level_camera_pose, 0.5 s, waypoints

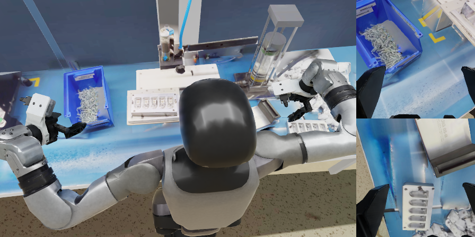R 348 598 419, -11 99 0, -2 0 100, 81. L -296 530 333, 34 60 72, 92 -4 -40, 81. Camera 740, 0 84 54, 100 0 0
R587649355489599500498500600081 L426633333534560572592496460081

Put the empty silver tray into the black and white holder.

R610659355504600499501501600081
